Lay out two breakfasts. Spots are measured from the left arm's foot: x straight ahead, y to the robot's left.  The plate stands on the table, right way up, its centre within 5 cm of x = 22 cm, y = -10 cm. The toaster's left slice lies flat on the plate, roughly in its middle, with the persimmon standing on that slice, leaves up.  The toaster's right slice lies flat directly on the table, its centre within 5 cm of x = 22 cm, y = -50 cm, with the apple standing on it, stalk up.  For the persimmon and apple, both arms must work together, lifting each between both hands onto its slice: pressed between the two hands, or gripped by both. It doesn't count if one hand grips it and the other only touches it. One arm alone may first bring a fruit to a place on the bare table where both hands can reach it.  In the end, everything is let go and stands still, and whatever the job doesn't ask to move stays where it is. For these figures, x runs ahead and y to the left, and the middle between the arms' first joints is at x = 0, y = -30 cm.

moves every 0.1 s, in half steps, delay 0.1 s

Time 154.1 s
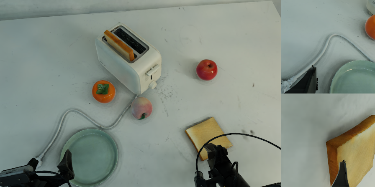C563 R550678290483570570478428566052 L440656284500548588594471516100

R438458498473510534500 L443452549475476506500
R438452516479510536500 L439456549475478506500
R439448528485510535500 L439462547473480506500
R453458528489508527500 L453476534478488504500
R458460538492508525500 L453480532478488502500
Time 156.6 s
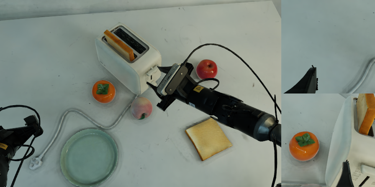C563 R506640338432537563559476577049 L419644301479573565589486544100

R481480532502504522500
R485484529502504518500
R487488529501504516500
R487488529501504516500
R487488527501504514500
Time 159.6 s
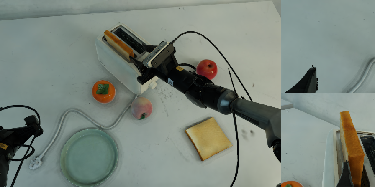C563 R494640359431519569569491572049 L419644301479573565589486544100

R464510521
R473508514
R477508508
R486508501
R490508495
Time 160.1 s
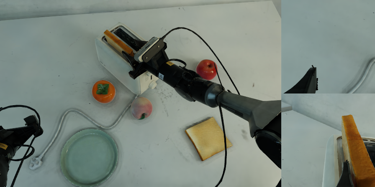C563 R489641364430518569569490572049 L419644301479573565589486544100

R493506493498498498460
R493506493498498498460
R493506493498498498466
R495504493498498498485
R495504493498500498487
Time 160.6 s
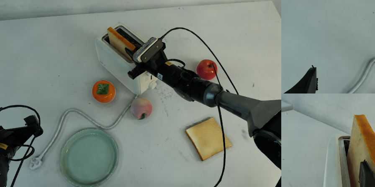C563 R488641364430518569569490572013 L419644301479573565589486544100

R496504496498500498488
R498504496498500498488
R498488496
R497474494
R497444492
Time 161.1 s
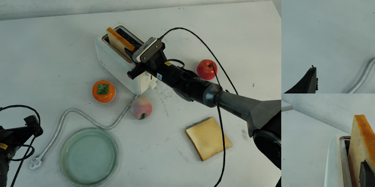C563 R488641364430519569569491572013 L419644301479573565589486544100

R497414488
R495392486
R494388483
R495424486
R497460488
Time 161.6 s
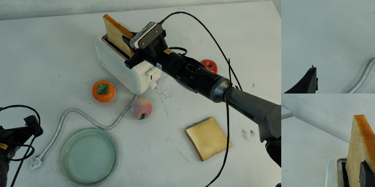C563 R487626363431519569569491572013 L419644301479573565589486544100

R499486490
R499492492
R499490492
R497490492
R497490492
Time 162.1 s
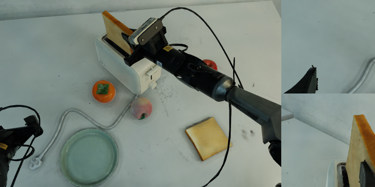C563 R487624363431520569569491572013 L419644301479573565589486544100

R499490492
R499490492
R499490492
R499488492
R499490492
R499490492
R486482473505494494490
R474476453507490489490
R462474432510486481490
R457472420514484477490
R461474422514484477490
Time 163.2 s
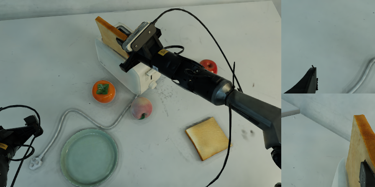C563 R482623356428523566564484575013 L419644301479573565589486544100

R465484422517484473490
R467494421519484468490
R476498435517486473490
R478508436519486470490
R478518432519486466490
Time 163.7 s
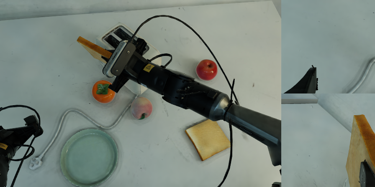C563 R474622340425530560549465579013 L419644301479573565589486544100

R487518447515490471490
R487526441517488471490
R486534436519488468490
R492526451515492473490
R489530447515490471490
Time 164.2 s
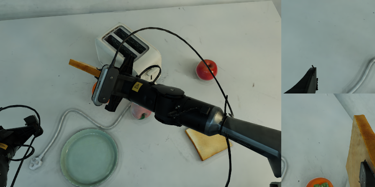C563 R469628329427538557534448578013 L419644301479573565589486544100

R489538443517490469490
R496534457515492473490
R493542449517490471490
R489550445519490468490
R492546455517492471490
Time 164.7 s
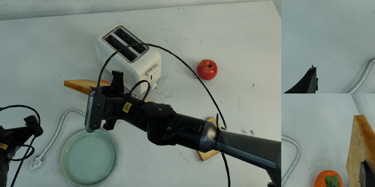C563 R466633319429544555518436575013 L419644301479573565589486544100

R491550449517490469490
R491552445519490468490
R494546455519492472490
R493548449521490470490
R493552445523490468490
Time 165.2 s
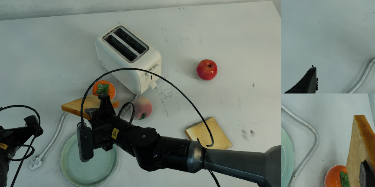C563 R463642307433551554499426568013 L419644301479573565589486544100

R496544451521492472490
R495546447523492472490
R495546445525490472490
R496542451523492474490
R495542447524490474490
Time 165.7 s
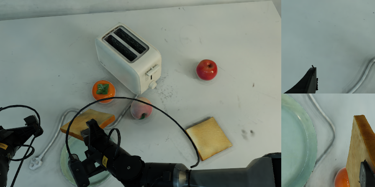C563 R460653294438556556477420555013 L419644301479573565589486544100

R493544445526490474490
R494534451524492478490
R492538451524490478490
R492538453526490478490
R492536457524492480490
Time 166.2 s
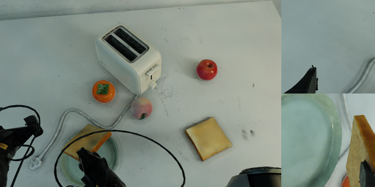C563 R458663284443558558461418543013 L419644301479573565589486544100

R494536473519494486490
R497532490513498493490
R498528500510500497490
R500518502508502499490
R498512504506502501490
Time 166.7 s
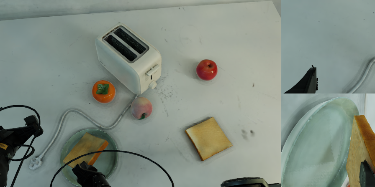C563 R456671279445558560452419534013 L419644301479573565589486544100

R495508508506502501490
R493506511506502501490
R495500510
R493496511
R491492513
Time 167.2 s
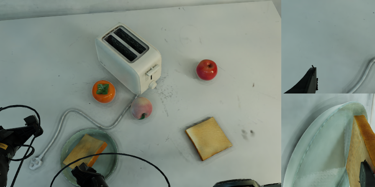C563 R455675279445558560451419533013 L419644301479573565589486544100

R486492517
R491492515
R495494512
R499496508
R501496508
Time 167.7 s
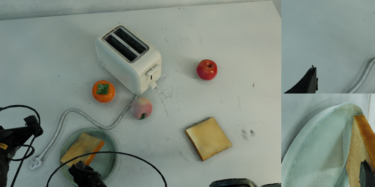C563 R453675280445557561452419532013 L419644301479573565589486544100

R501496506
R501496506
R501496506
R501494506
R501494506
R501496506
R501496506
R501496506
R501496506
R501496506
R501496506502502502540
R501496506502502502540
R502498504500502500540
R504498502500502500540
R504498502500502500540
